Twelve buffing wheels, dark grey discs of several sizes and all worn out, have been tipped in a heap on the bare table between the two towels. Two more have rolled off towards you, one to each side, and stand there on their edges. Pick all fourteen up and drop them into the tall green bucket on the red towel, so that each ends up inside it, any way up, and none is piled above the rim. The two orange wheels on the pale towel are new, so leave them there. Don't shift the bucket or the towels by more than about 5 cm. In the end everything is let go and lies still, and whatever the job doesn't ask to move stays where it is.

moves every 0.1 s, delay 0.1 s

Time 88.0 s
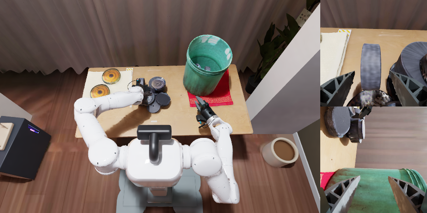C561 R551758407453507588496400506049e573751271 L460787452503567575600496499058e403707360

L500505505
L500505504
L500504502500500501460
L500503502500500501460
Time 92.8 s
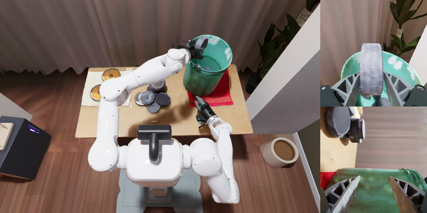C561 R551758407454507588496400506049e573751271 L551694451557537573580496440033e443683371

L510499502501502499490
L511499501
L508499501502501499490
L508499501
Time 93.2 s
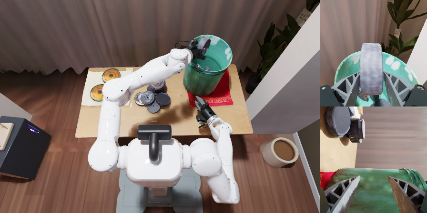C561 R551758407454507588496400506049e573751271 L555695452560536572578496438033e446684370

L507500502
L509499501
L508498501501501499490
L505498500501501499526
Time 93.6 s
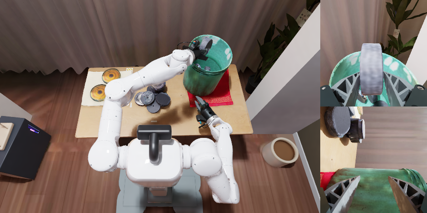C561 R551758407454507588496400506049e573751271 L557696452560536572578496437033e448684370

L501497501501500499526
L500497501501500499521
L501497501
L501497501
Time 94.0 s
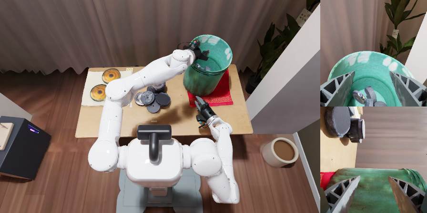C561 R551758407454507588496400506049e573751271 L558696452561535571577496437057e449684370

L500497501
L501498500
hold
hold
